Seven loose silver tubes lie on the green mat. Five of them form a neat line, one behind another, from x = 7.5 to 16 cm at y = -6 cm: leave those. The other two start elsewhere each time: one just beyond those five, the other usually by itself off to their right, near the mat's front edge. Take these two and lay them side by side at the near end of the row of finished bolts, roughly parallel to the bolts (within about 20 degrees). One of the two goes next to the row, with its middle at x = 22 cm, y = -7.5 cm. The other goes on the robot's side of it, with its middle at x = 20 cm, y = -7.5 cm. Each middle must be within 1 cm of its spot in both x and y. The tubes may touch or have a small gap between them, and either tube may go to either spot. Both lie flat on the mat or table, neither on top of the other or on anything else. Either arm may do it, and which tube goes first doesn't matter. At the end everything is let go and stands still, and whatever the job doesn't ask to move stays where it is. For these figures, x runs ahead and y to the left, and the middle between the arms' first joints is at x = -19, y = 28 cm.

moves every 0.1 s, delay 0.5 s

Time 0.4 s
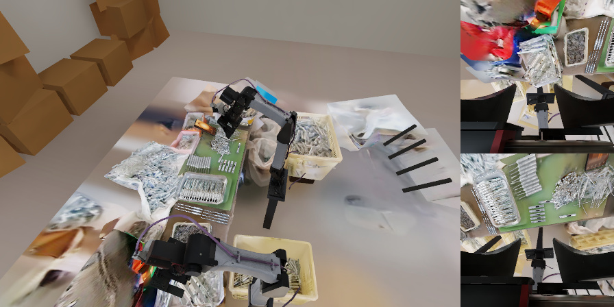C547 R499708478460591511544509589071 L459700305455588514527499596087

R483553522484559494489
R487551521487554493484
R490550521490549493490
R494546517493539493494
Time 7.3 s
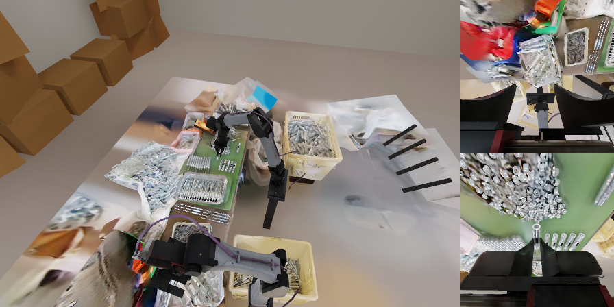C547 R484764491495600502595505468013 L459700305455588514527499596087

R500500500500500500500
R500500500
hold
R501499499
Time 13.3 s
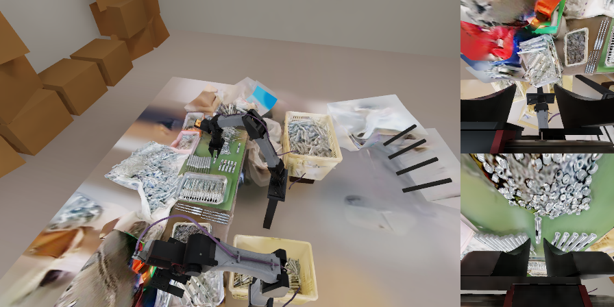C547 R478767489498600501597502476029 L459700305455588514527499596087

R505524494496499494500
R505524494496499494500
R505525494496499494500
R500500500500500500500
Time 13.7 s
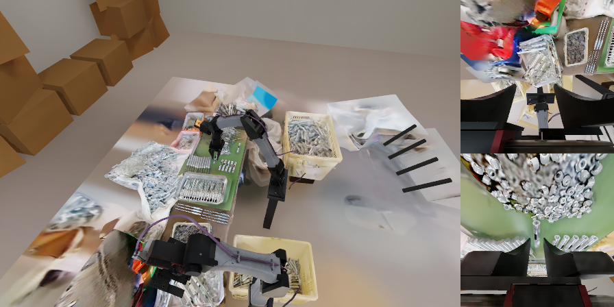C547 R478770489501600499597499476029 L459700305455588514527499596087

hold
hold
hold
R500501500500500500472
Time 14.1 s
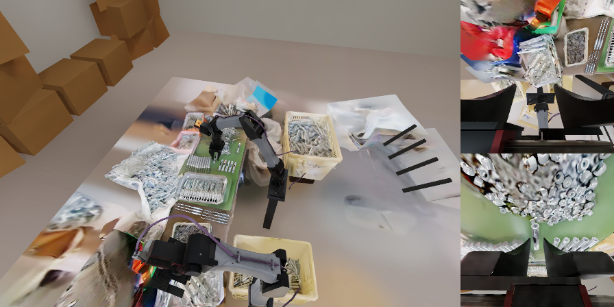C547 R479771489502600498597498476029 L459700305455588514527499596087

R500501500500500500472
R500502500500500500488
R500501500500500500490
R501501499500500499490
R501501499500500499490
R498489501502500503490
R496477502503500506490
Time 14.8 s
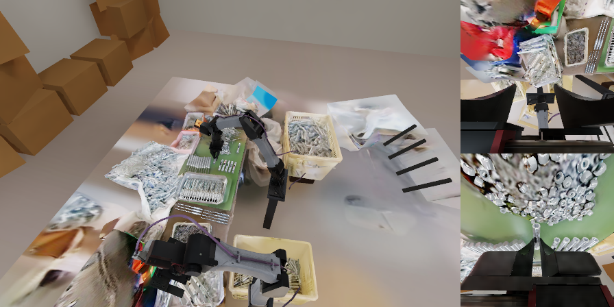C547 R479771489502600498597498476012 L459700305455588514527499596087

R495469503505500508490
R495466503505500508490
R495479488500490504490
R494492473496481499490
R494505474495482497490
R491514478495485498490
R494528487496492497490
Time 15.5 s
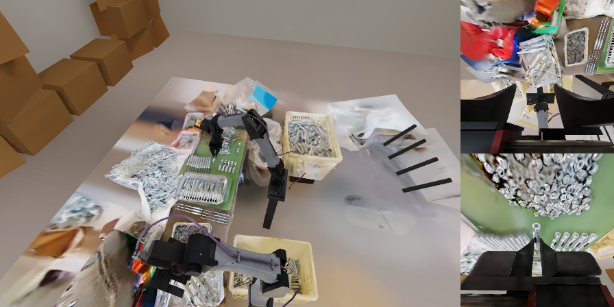C547 R477763490495600503597506476012 L459700305455588514527499596087

R498538492497496496490
R500533492497497496490
R506527489496497494490
R505521489497496495490
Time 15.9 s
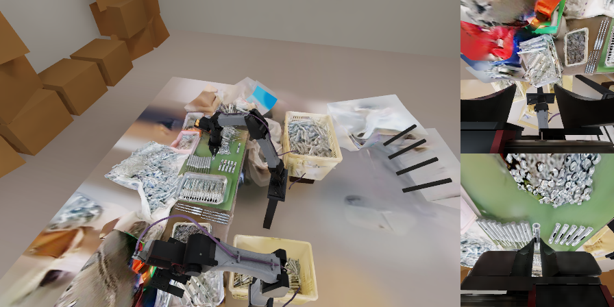C547 R476760485494600502599506487012 L459700305455588514527499596087

R504519490497496495490
R505519490497496495490
R505519491497497495490
R505519491497497495490
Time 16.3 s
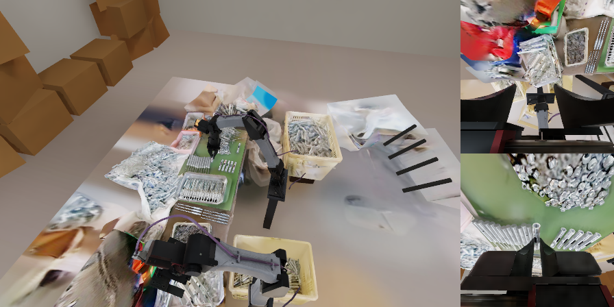C547 R474765485493600502599507488012 L459700305455588514527499596087

R505519491497497495490
R505519491497497495490
R505519491497497495490
R505516492497497496490
R504512493498497497490
R503511494498497497490
R503511494498498497490
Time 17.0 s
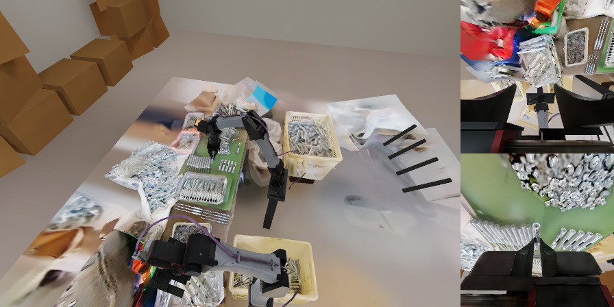C547 R474765485493600502599507489012 L459700305455588514527499596087

R503511494498498497490
R503510494498498497490
R503511494498497497490
R503510494498497497490
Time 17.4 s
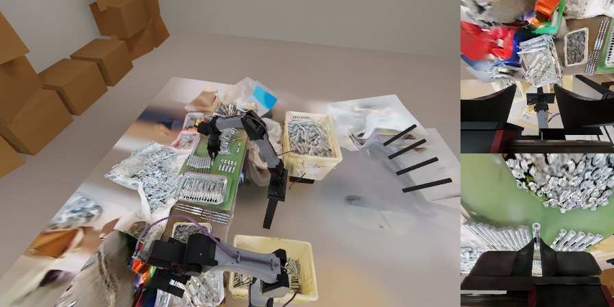C547 R475767484495600501599505489012 L459700305455588514527499596087

R503510494498497497490
R503511494498498497490
R502511494498498497490
R503511494498498497490
R503510494498497497490
R503510494498497497490
R503510494498497497490
R502511497498499497490
R502511499499500497490
R501510497
R499510496499499498490
R498510495
R497510493499498499490
R498513493499498498490
R500515493498498497490
R503518494498499495490
R504520494497499495490
R504520494497499495490
R504519494497499495490
R504519494497499495490
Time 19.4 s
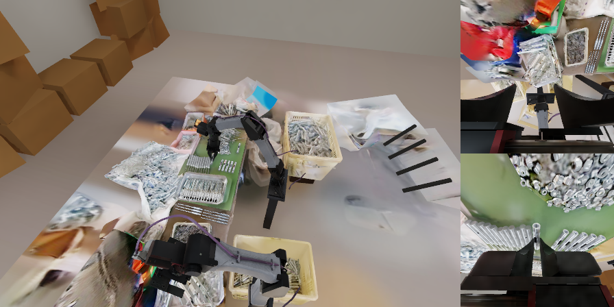C547 R474767484494600501599506490012 L459700305455588514527499596087

R504519494497499495490
R504519494498499495490
R500500500500500500490
hold
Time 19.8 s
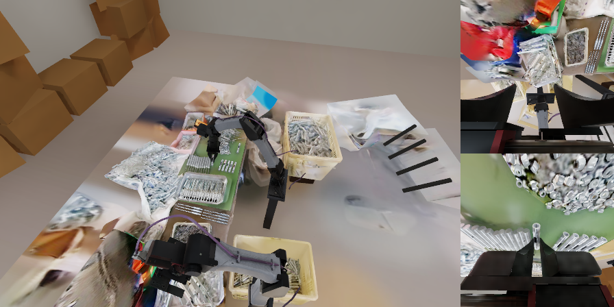C547 R474770483496600500599504490012 L459700305455588514527499596087

hold
hold
R500501500500500500514
R500501500500500500507
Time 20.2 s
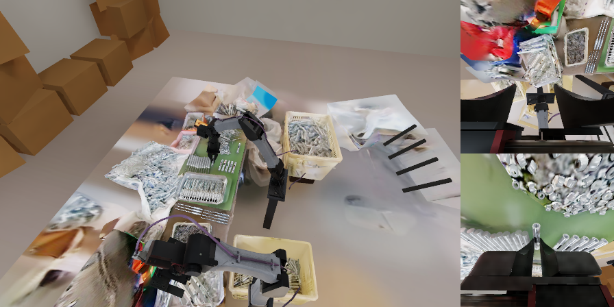C547 R475771483498600500599502490012 L459700305455588514527499596087

R500501499500500500505
hold
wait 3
R497491501501500503500
R495481502502500505500
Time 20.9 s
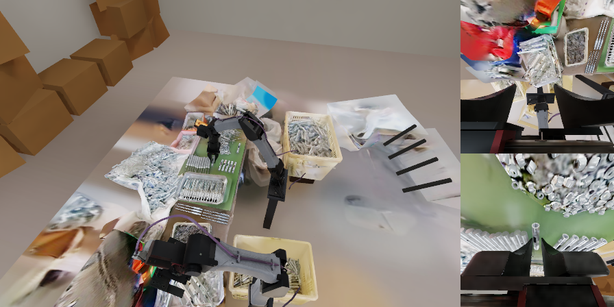C547 R475771483498600500599502490019 L459700305455588514527499596087

R494470502504500508500
R492459503505500511500
R499456510505501510500
R508462517504501508500
R526472528502502503500
R542479538501503499500
R551483540500503498506
R551484538500501498506
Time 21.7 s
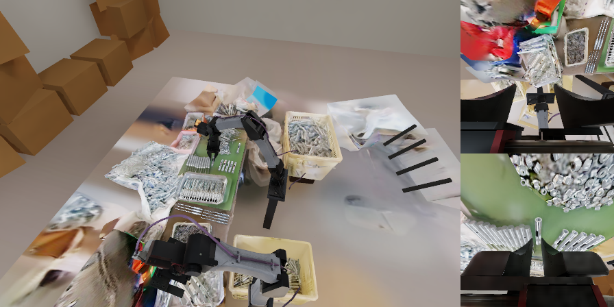C547 R474765484492600503599508490019 L459700305455588514527499596087

R551485533501499499508
R551486531502499500500
R553490526502499499506
R555492523501499499500
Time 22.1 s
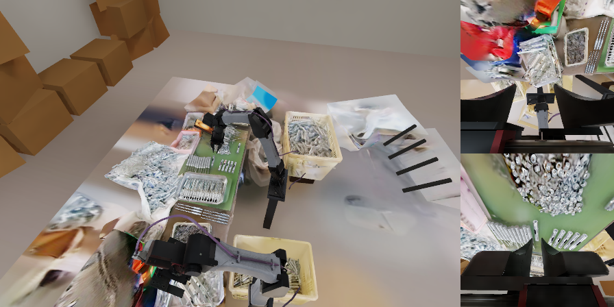C547 R483757496489599507598512483020 L459700305455588514527499596087

R546498514
R538502508500497499500
R522507500499496499500
R512510496499496499500
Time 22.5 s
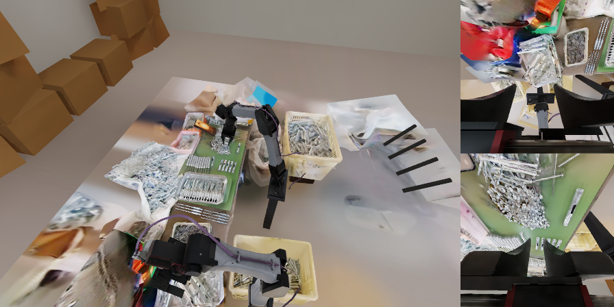C547 R497755507491599508597511478029 L459700305455588514527499596087

R504515496499497499500
R501519497499498498500
R500514498
R502511497498499497500
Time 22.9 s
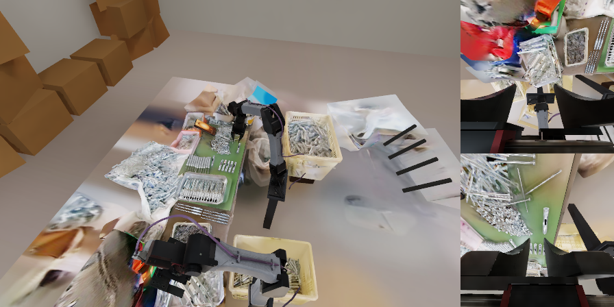C547 R512756513493599508597509475031 L459700305455588514527499596087

R503509496498499497500
R503509496498499497500
R503509496498499497500
R502508496498499497500
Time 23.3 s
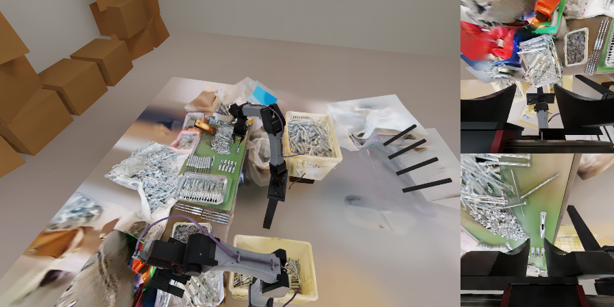C547 R513760513493599509597509477031 L459700305455588514527499596087

R502508496498499498500
R502508496497499498500
R502508496497499497500
R502507496497499498500
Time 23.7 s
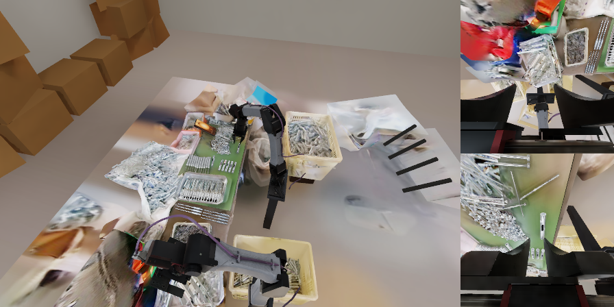C547 R513760513493599509597509477031 L459700305455588514527499596087

R502507496497499498500
R502507496497499498500
R502507496497499498500
R502507496497499498500
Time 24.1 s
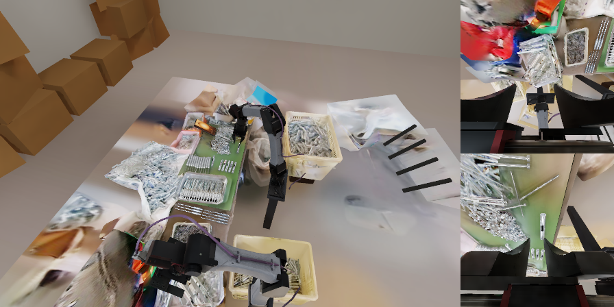C547 R513761513493599509597509477031 L459700305455588514527499596087

R502506497498499498500
R502504497
R501502497
R501501497
R502501498
R501501498
R501501498
R501501497
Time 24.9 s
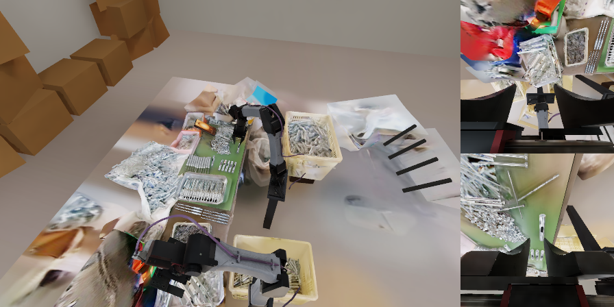C547 R513762513494599508597508477031 L459700305455588514527499596087

R501501498
R501501498
R501501498
R502504497498498498500
R503507496497497497500
R503508496497497498500
R502507497498497498500
R502507497498498498500
R502508497498498498500
R502509497497498498500
R502509496497498498500
R502509497497499498500
R502508497497499498500
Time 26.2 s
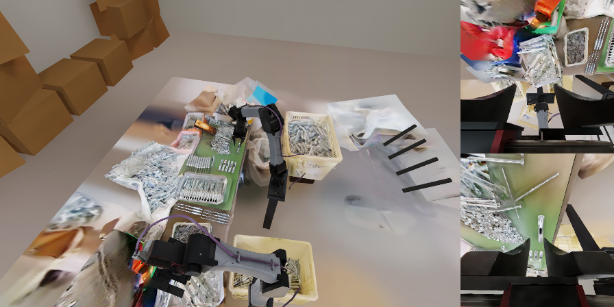C547 R514764512496600505597505478031 L459700305455588514527499596087

R502509497497499498500
R501508498498499498500
R501507498498499498500
R502508497498499498500
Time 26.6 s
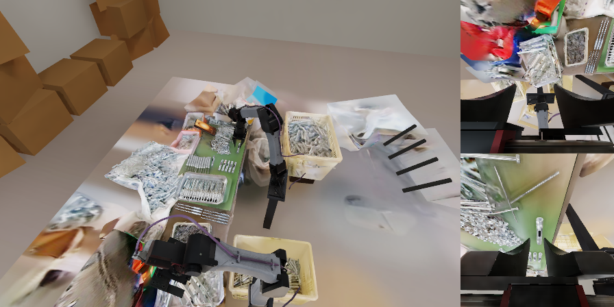C547 R514767511498600503598503478031 L459700305455588514527499596087

R502508497498499498500
R502509497497499498500
R502509496497499498500
R502510497497499498500
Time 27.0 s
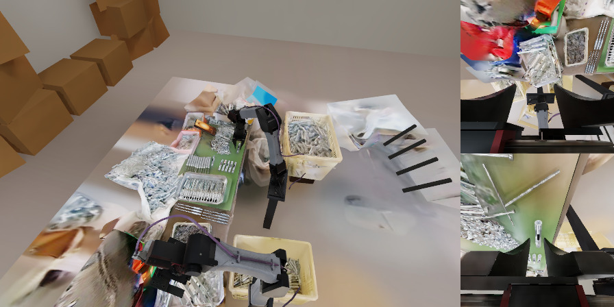C547 R515770511500600500598500478031 L459700305455588514527499596087

R500500500500500500500
hold
R500499500
hold
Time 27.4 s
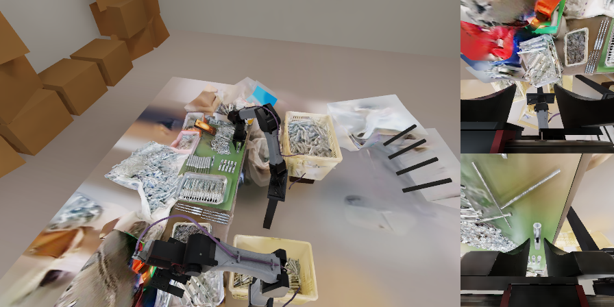C547 R515771510501600498598499478031 L459700305455588514527499596087

R500500500500500500469
R500500500500500500469
R500500500500500500487
R500500500500500500489
R500500500500500500489
R500500500500500500489
R498487503503500503490
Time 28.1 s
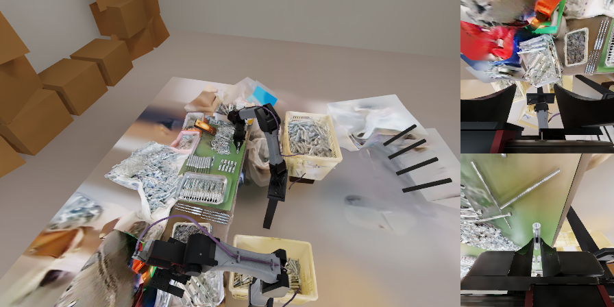C547 R515771510501600498598499478013 L459700305455588514527499596087

R496475506507500505490
R495467507510499507490
R494458509512499509490
R489465502509499507490
R483476495505498504490
R470484485501497503490
R458484479500497503490
R450485477500498504490
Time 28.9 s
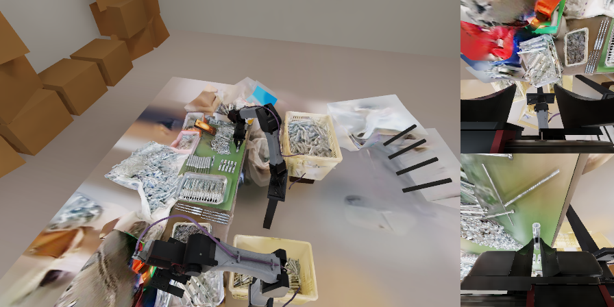C547 R514768511498600502598502478013 L459700305455588514527499596087

R449489474499498504490
R452493470498499503490
R454493468497500503490
R455493465497500503490
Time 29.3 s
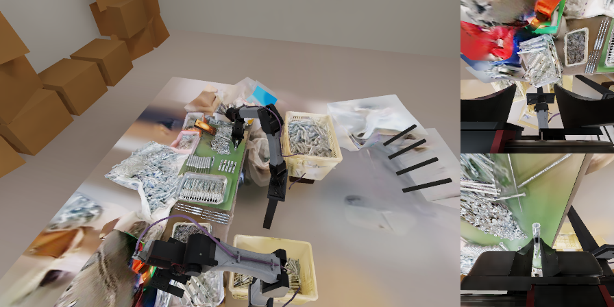C547 R508762506496600504599504484013 L459700305455588514527499596087

R456493463497500503490
R463496467497501503490
R470499473497502502490
R480505484498503501490
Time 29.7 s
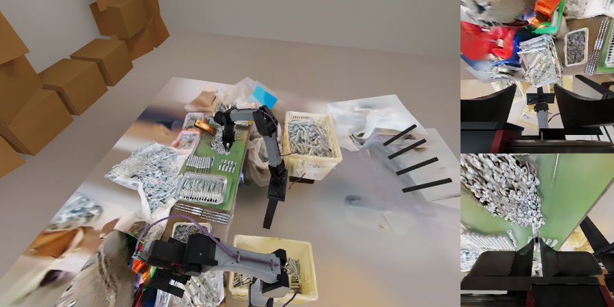C547 R495761496497600502599504490013 L459700305455588514527499596087

R485509492499504501490
R489515498500504501490
R492521500501503501490
R497517499
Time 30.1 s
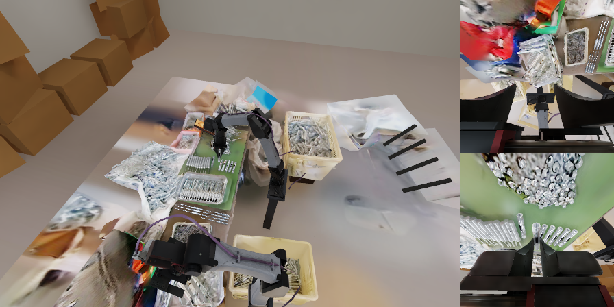C547 R484762484497600499600503495013 L459700305455588514527499596087

R501510498
R499503500
R498501501
R498501501
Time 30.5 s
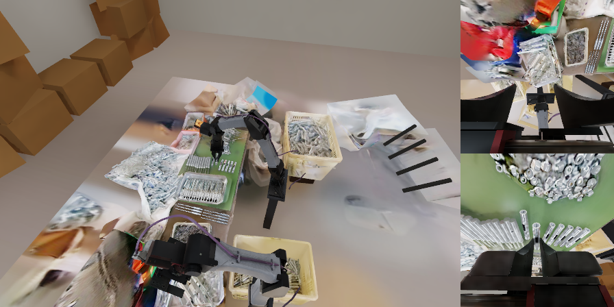C547 R480767481497600499600503493013 L459700305455588514527499596087

R498501501
R498501501
R498501501
hold
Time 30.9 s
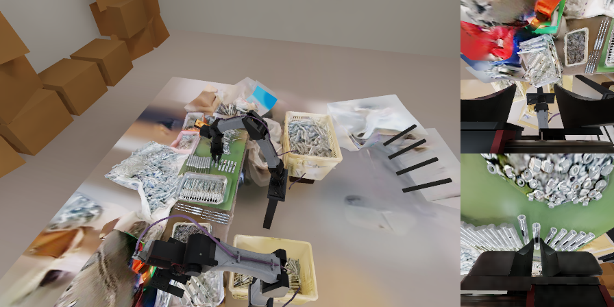C547 R481769480499600498600501493013 L459700305455588514527499596087

hold
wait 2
R499500500
R497500501500500502490
R495500502
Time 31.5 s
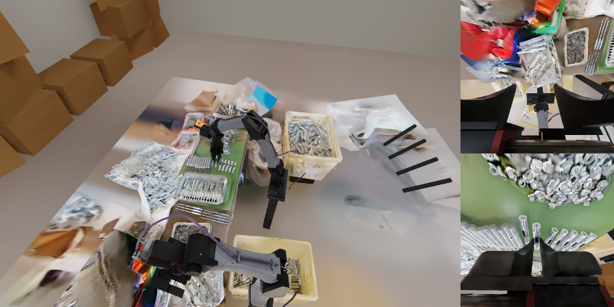C547 R480769480498600498600502492013 L459700305455588514527499596087

R494499502501501503490
R494498501
R494499501501501503490
R496501500500501501490
R499504499
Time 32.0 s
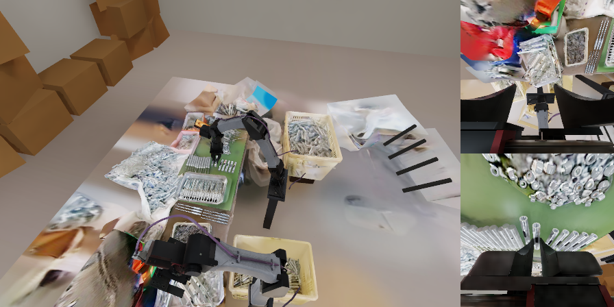C547 R479770481497600499600503492013 L459700305455588514527499596087

R501506499499500498490
R502508499
R502508499498500498490
R502509499498500497490
